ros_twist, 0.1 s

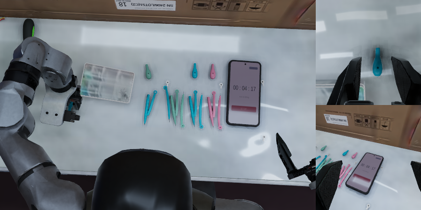R 165 -282 185, 90 36 -25, 37 -93 -3, 82. L 219 213 30, -30 5 -95, 14 99 1, 35. Camera 74 -10 900, 18 1 -98, 4 -100 0

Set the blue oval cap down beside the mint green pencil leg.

right_twist: {linear: {x: 0.000, y: 0.000, z: 0.000}, angular: {x: 0.00, y: 0.00, z: 0.00}}
right_gripper: {position: 0.082}
left_twist: {linear: {x: -0.004, y: -0.004, z: -0.001}, angular: {x: -0.02, y: 0.02, z: 0.03}}
left_gripper: {position: 0.035}
